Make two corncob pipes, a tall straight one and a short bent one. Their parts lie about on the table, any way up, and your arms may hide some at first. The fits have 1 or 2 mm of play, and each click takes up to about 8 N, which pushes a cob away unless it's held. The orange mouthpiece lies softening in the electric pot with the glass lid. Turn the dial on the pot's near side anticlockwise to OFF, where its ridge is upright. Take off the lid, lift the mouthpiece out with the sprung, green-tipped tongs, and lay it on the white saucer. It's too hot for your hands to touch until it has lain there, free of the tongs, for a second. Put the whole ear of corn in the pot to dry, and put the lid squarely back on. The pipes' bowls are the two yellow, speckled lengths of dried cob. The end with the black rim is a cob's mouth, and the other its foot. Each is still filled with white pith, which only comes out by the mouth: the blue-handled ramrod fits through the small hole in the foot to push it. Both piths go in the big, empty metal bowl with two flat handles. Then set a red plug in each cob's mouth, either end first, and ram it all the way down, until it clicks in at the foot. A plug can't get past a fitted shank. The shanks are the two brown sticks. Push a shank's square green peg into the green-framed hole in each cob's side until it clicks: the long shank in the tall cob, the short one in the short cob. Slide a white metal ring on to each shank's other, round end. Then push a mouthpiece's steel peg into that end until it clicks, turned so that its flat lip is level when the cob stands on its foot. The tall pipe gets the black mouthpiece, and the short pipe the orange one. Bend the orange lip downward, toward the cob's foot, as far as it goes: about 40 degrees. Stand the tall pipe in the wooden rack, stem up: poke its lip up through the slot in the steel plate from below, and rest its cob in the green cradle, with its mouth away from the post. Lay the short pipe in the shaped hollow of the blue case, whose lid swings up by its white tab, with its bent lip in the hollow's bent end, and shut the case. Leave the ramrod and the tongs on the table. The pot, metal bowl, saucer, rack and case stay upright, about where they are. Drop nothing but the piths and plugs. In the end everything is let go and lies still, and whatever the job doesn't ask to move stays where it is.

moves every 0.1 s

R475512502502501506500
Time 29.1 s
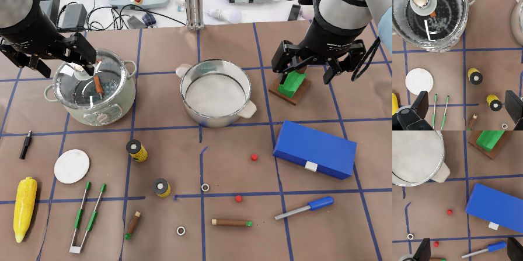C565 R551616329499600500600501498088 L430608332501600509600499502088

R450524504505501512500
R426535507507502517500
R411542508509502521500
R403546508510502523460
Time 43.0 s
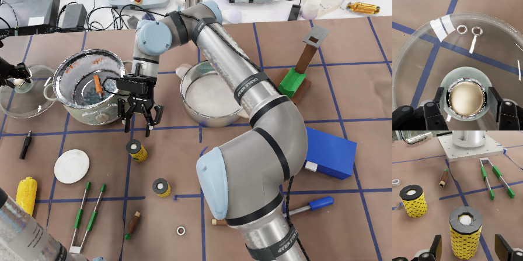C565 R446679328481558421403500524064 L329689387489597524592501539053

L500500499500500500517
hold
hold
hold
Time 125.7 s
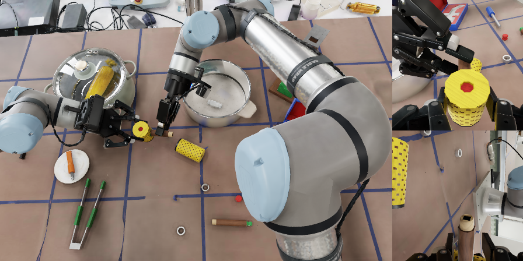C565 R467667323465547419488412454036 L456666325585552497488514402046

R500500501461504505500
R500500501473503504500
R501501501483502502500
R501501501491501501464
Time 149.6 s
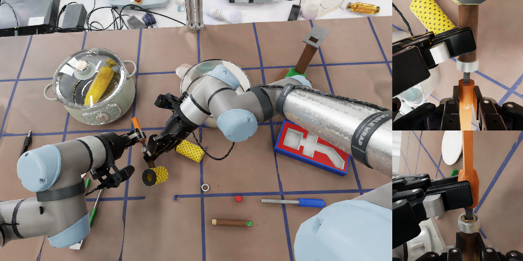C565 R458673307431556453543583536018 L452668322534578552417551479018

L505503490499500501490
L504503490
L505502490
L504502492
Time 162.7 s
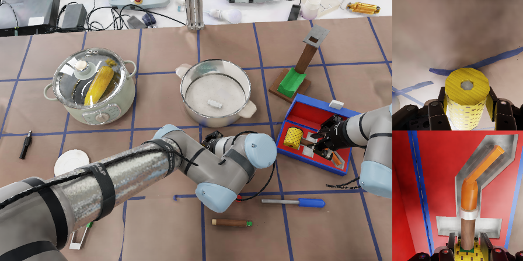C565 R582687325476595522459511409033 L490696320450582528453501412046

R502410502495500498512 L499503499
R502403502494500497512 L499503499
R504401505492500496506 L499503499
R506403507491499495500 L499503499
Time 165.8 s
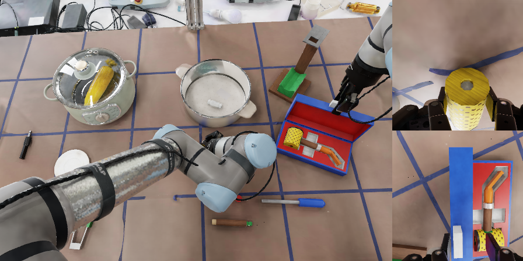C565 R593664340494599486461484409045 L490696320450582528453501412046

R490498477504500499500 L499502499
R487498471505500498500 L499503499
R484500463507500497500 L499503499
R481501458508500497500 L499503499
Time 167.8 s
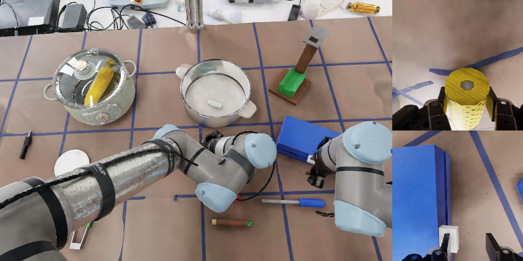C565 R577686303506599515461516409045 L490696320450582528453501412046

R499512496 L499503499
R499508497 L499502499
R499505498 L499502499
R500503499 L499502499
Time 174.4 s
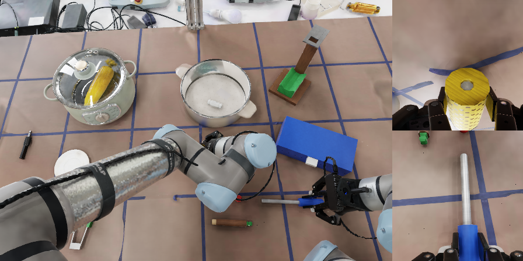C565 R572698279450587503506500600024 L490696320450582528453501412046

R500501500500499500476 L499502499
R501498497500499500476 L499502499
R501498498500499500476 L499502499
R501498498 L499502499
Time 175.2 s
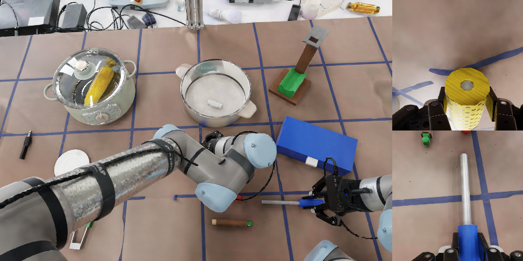C565 R572698279450587503505500600024 L490696320450582528453501412046

L499502499
L499502499
L499502499
L499502499
R500485500 L500488499
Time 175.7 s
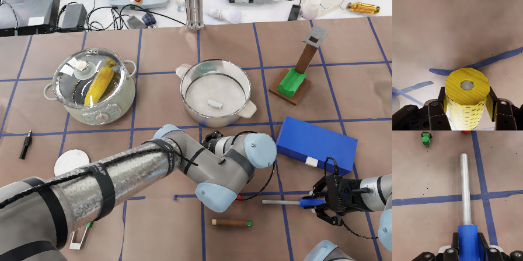C565 R572698279450587503505500600024 L490696320450582528453501412046

R500470500 L500474500
R494455506495506498490 L507455505498499493490
R488443513491511497490 L514439511497498486490
R476435526481521494490 L523429519494497476490
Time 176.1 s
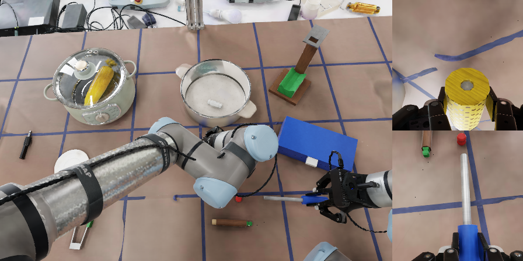C565 R571688280451587502509503600024 L491687320454585526454502411046

R466429537474529492490 L530424524493497469490
R459426545468536490490 L538426531492498462490
R454424550465540489490 L544429537493500457490
R451423553463542488490 L549436542495502454490
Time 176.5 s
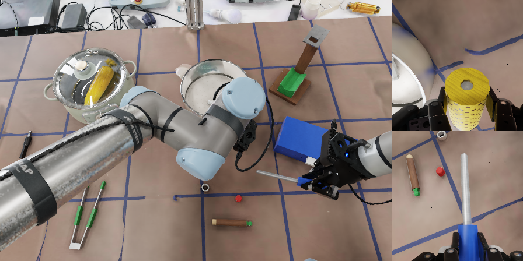C565 R563671290457590492536525590024 L499671327480596519457509410046

R449422554461543487490 L551442547498504451490
R448422555461544487490 L552453550502507450490
R447422555460544487490 L551463552505509450490
R448423555461544487490 L546478550507511453490
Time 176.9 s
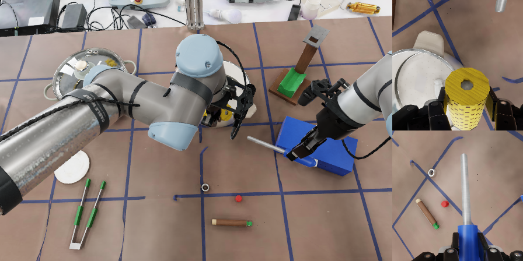C565 R553654302461590480564543564024 L510660337516597518460524411046

R448423555461543487490 L540491546509511457490
R448423555461543487490 L531500537508510466490
R448423555460543487490 L523505528507508474490
R458440548466537489490 L514505518505505483490
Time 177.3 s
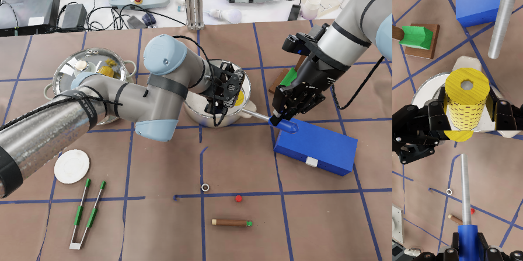C565 R540633317459584464586548515024 L520658348551583522464544417046

R467456541472530491490 L508504510503503490490
R480477529481520494490 L504503506501502495490
R490493520489512496490 L502502503
R495500512494506498490 L501502501
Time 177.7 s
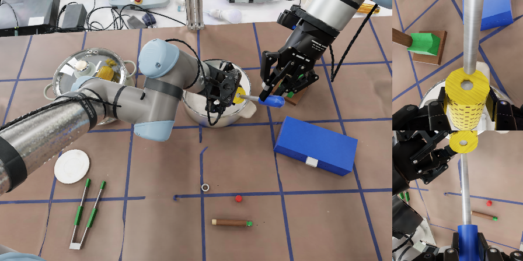C565 R534626325457579457589544490024 L521658350557579522466547419046

R498503507497503499490 L501502501
R498503504
R499502502
R499501501
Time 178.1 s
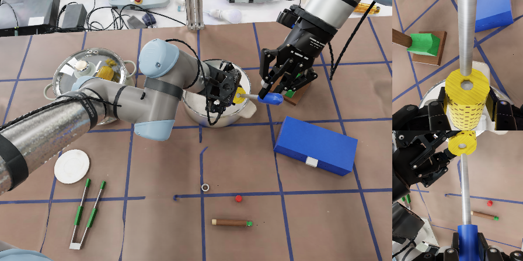C565 R534626326456579457590542487024 L522659350557579522465547419046

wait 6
R498503502
R496507504
R496508505
R496508505
R497507504
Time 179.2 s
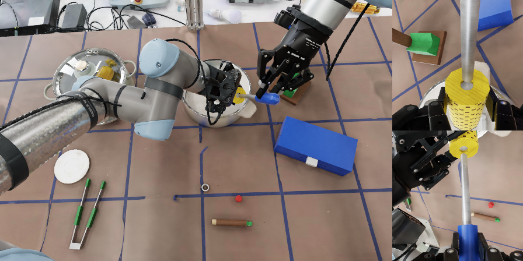C565 R533628327456579456589543486024 L522659350557579522465547419046

R498506504
R499505503
R499505503
R499504503
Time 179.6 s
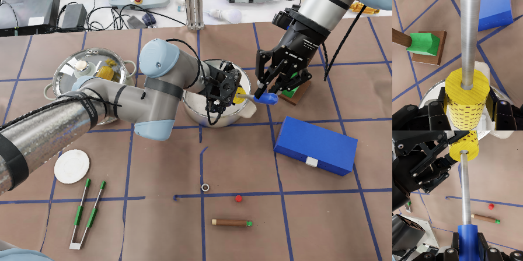C565 R532629328456579456589543486024 L522659350557579522465547419046

R499504503
R499504503
R499505503
R497509507
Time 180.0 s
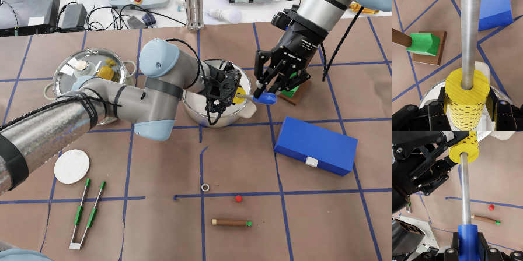C565 R532630329456579456589543486024 L522659350557579522465547419046

R495514510
R493519513
R492521515
R492523516
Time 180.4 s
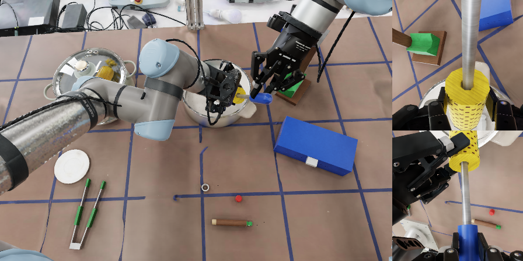C565 R531634331456578456589543486024 L522659350557579522465547419046

R491523517501501499490
R491524517
R491524517
R491524517
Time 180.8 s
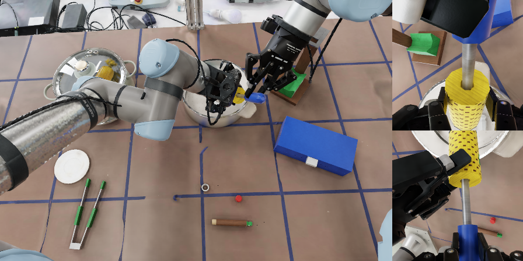C565 R528639335456579457590542486024 L522659350557579522465547419046

R491524517
R491523517
R492523517
R494518513
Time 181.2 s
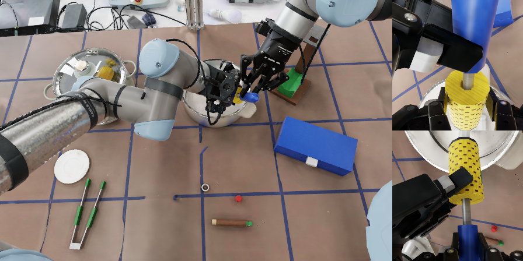C565 R526645339456579457590542486024 L522659350557579522465547419046

R496512509
R498507506
R499504503
R499502502
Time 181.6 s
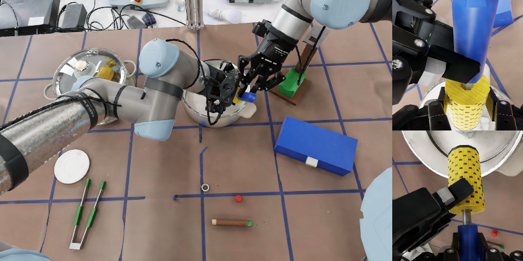C565 R525647341456579457590542486024 L522659350557579522465547419046

hold
hold
hold
hold
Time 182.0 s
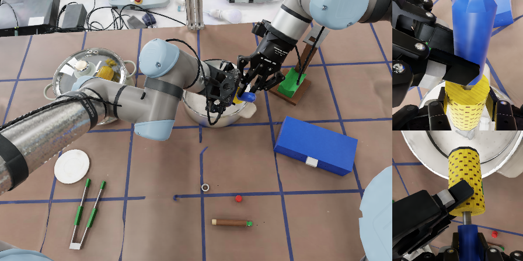C565 R525648341456579457590542486024 L522659350557579522465547419046

hold
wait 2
R505486489
R510472480
R515459470
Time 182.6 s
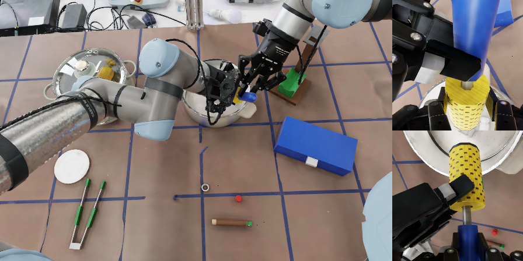C565 R525646340456579457590542486024 L522659350557579522465547419046

R519451464
R521447461
R522446459
R520451463
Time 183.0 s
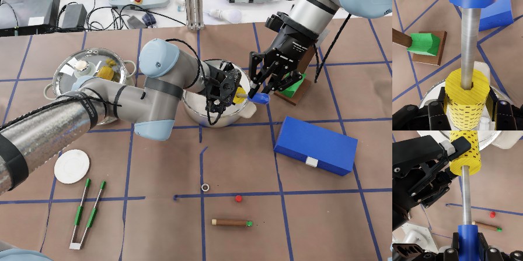C565 R530633331456579457590542486024 L522659350557579522465547419046

R517457467
R520474472507493506490 L501496486492513501490
R524490476513487513490 L501492473484527502490
R532507478522477521490 L502493460476540503490
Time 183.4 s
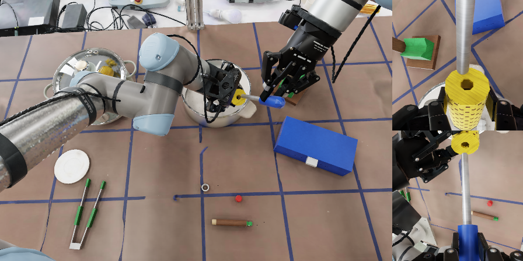C565 R535625324455579459588546492024 L522659348557581512457542420046

R537520480529470528490 L502495452471549504490
R541528480534465533490 L501504447468553504490
R543533480536462536490 L501511444466556504490
R544535480537461537490 L500522442465558504490
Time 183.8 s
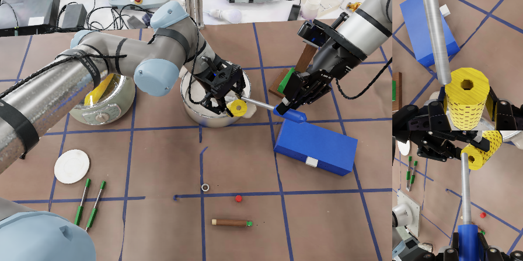C565 R545631319445576465570565529024 L522660337550581471427522436046

R545536480538461538490 L500531440464560504490
R545536480538461538490 L499539442465557504490
R546536479539461538490 L499545446467554504490
R546536479539460539490 L498540456473543503490
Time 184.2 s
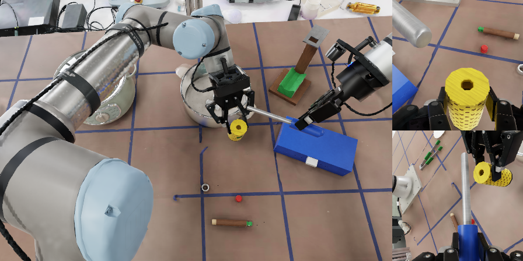C565 R555639314434567467534566567024 L523669324524569432404506473046

R547537479539459540490 L498534466479533503490
R544535480537461538490 L499524478486521502490
R542533480535463536490 L499515487492513501490
R534527483529470529490 L500509493496507500490
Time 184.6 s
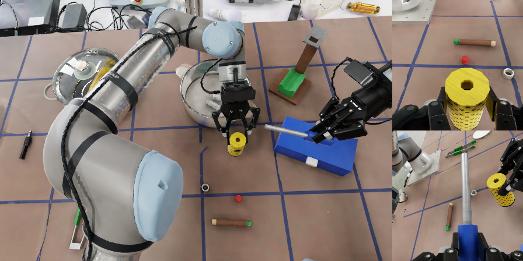C565 R566647310426556463490546588024 L522675318506559420400502493046

R527521486522477523490 L500505496498503500490
R518514491514485515490 L500503498
R511509494508491509490
R506505497504496505490
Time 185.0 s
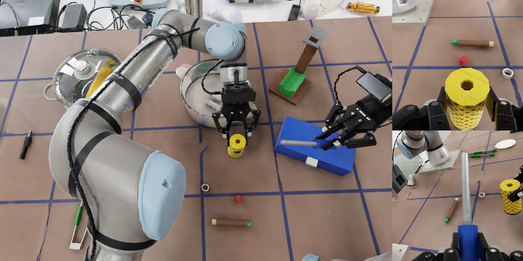C565 R571651307424550459471530591024 L522676317505558419400502495046

R503502498502498502490
R502501499
hold
hold
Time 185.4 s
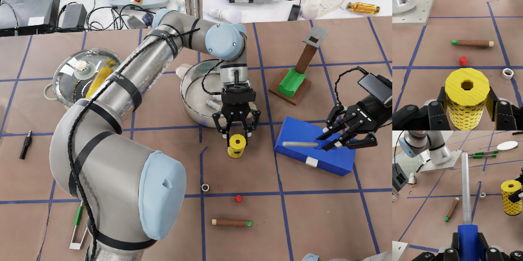C565 R571652307424550459469528591024 L522676317505558419400502495046

hold
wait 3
L501499480
L501498459
L502496440
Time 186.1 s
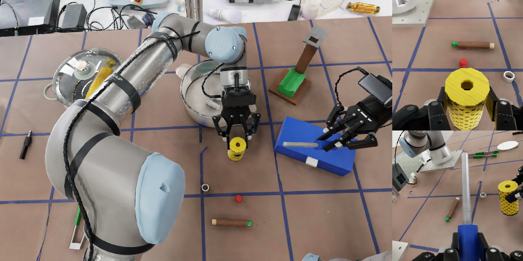C565 R571652307424550459469528591024 L522676313505558419400501495046

L503495427
L503495420499500500490
L503495417
L502499426
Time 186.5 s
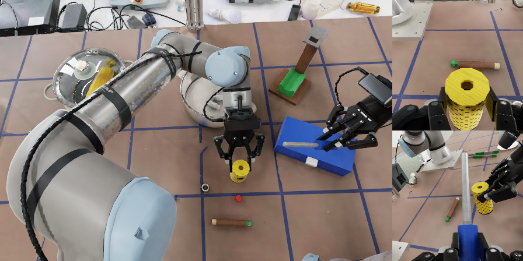C565 R571652307424550459470529591024 L523675295505557418400501495046

L501502437
L501509456
L501514472
L501513485
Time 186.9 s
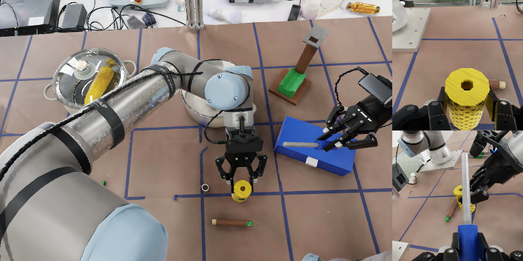C565 R571652307424550459470529591024 L523677284505557418400501495046

L500511492
L500508496
L500507498
L500506499
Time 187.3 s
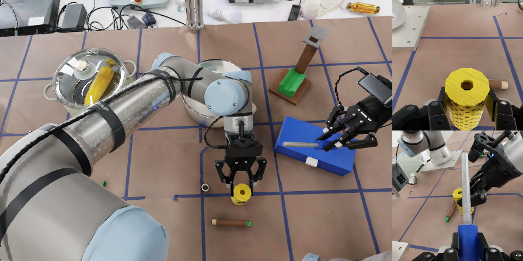C565 R571652307424550459470529591024 L523679282505557418400501495046

L501506500
L501509500
L501511500
L500514500
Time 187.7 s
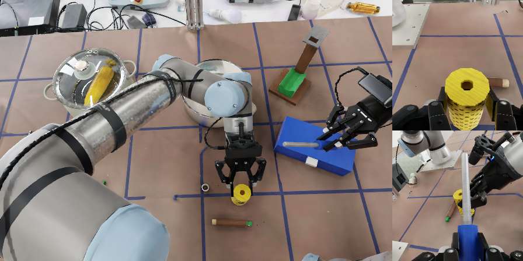C565 R571652307424550459470528591024 L523681282505557418400501495046

L500515499
L500512499
L500509499
L500505500
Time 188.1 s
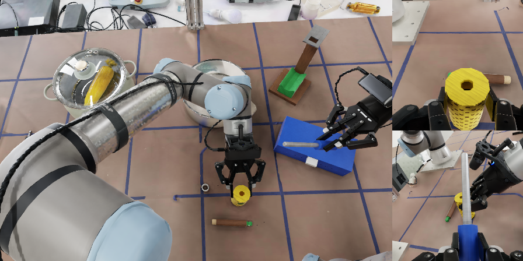C565 R571652307424550459470528591024 L523684282505557418400501495046

L500503500
hold
hold
hold
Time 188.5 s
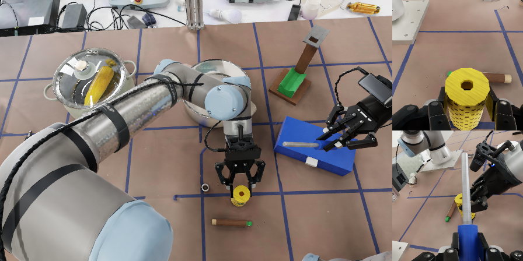C565 R571652307424550459470528591024 L523685282505557418400501495046

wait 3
L499486500
L499473500500500498490
L491461505503501488490
L485452509505501478490
R486516498 L476448514508502467490
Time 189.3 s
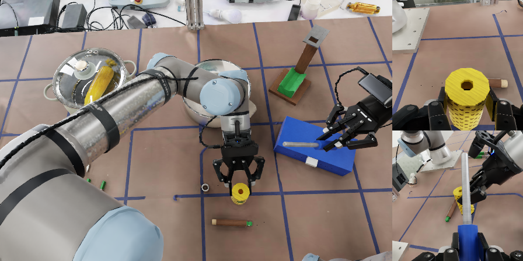C565 R571652307424550459470528591024 L522679282507557418400506496046

R471533495 L470447516509502459490
R457548492 L466447518511502453490
R448559490 L464447519512502451490
R445557489 L463447520512502449490
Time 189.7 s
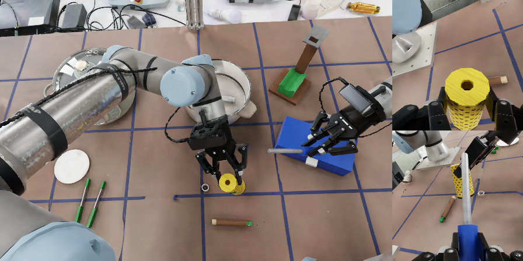C565 R563661306424550459469528591024 L514664287529557423411545500046

R444553489 L463447520512502449490
R449535490 L465450519512502452490
R455518491 L467453517511501455490
R465506493 L474462514509501464490
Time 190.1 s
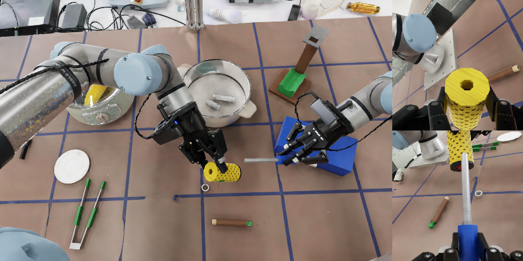C565 R550671303424550459469528591024 L506653291549548427436576507046

R474499494 L479470511507501471490
R483497496 L486480507505500481490
R490497498 L492487505503500489490
R495499499 L495493503502500494490
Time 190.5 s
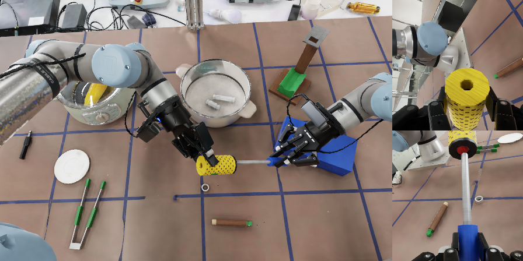C565 R546671302424550459469528591024 L502647293557541429451587511046

R497499499 L498496501
L499497501
L499498501
hold
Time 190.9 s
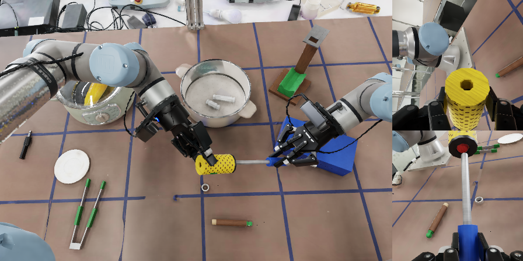C565 R545670302424550459469528591024 L501647293557541429453587512046

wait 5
R498499500
R495497501501498499490
R491495500
R489493499
R486492499
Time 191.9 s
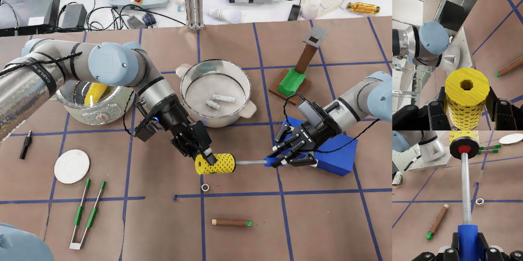C565 R543669302425551458469528591024 L501646293558541429453587512046

R484491498
R481489497
R479488497
R477487496
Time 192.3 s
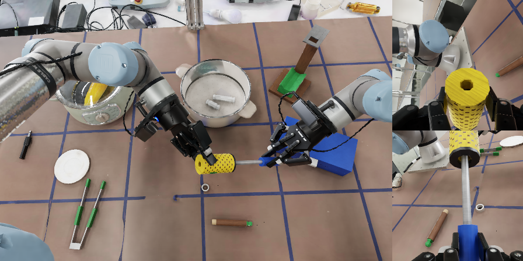C565 R539667302425551458468528591024 L501646293558541429453587512046

R476487495
R475487495
R475487495
R478489495
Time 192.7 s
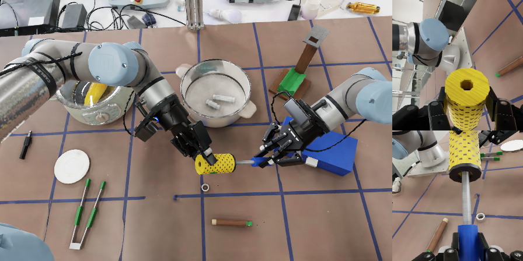C565 R533664300425551458468528591024 L501646293558541429453587512046

R481490496
R485492497
R488494498
R490495498
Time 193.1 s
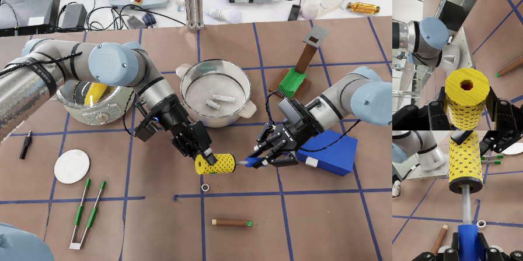C565 R529662300425551458468528591024 L501646293558541429453587512046

R491495498
R494496499
R496498499
R498499500
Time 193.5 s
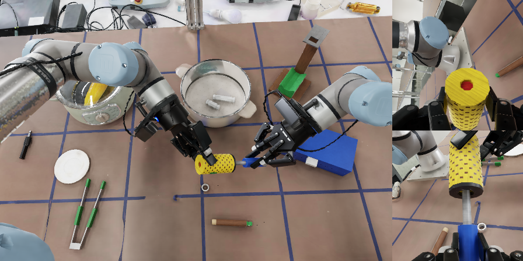C565 R528661299425551458468528591024 L501646293557541429453587512046

R498499500
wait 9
R514507502
R529515505
R544523508
R555529509
R556530509
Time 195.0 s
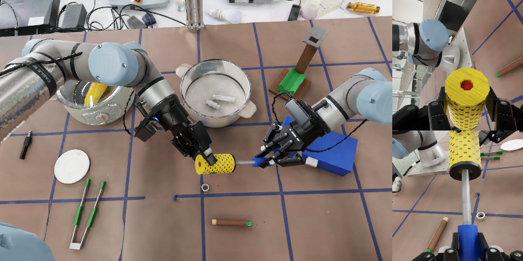C565 R536666301425551458468528591024 L501646293558541429453587512046

R555529509
R550527504503498497490
R545525499506496496490
R546527484515489490490
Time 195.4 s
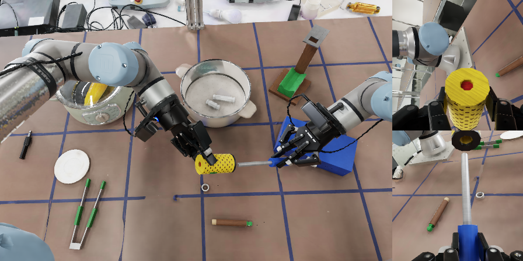C565 R548672302426553458467526591024 L501646293558541429453587512046

R548530471523482485490
R551533461530477480490
R554535455534474478490
R551537457533474478490
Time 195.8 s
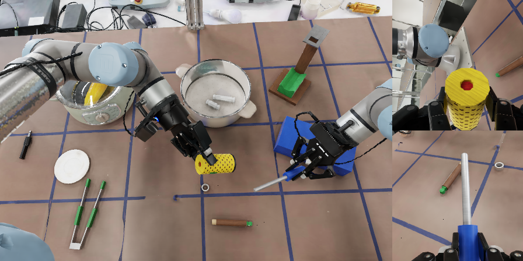C565 R558679295440569460457514589024 L501646293558541429453587512046

R547538460531476479490
R535541471523482485490
R524544481515488489490
R514538489508493494490
